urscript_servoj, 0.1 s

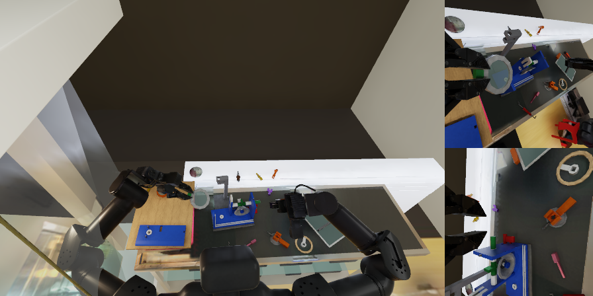R joints -73 -77 56 -120 34 -53 68, 441 -271 213, 52 8 -85, -13 99 2, 28. L joints -68 60 -47 -112 21 28 -79, 464 145 278, 9 -61 -79, -93 24 -29, 18. Camera -85 24 1179, 68 -4 -73, -3 -100 2
servoj([-1.2671, -1.3356, 0.9828, -2.0936, 0.5998, -0.9255, 1.1809]) # right
rq_move(187) # right
servoj([-1.1881, 1.0526, -0.8136, -1.9558, 0.3738, 0.4884, -1.3863]) # left
rq_move(210) # left

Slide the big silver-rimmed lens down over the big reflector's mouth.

rq_move(185) # right
servoj([-1.3347, 0.9598, -0.8872, -2.1102, 0.2438, 0.5785, -1.4683]) # left
rq_move(255) # left
